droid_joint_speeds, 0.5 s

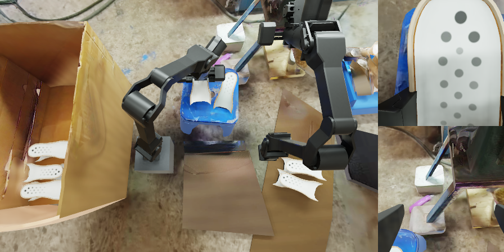R joints 1 71 73 -44 0 0, 356 -221 279, 75 3 -66, 4 -100 0, 85. L joints -38 100 67 -45 -11 -38, 301 38 68, 29 2 -96, 3 -100 -1, 44. Camera -129 65 844, 28 2 -96, 1 -100 -2

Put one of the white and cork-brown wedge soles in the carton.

[0.00, 0.00, 0.00, 0.00, 0.00, 0.00, 0.01, 0.40, -0.43, 0.53, -0.76, 0.05, 0.02, 1.00]
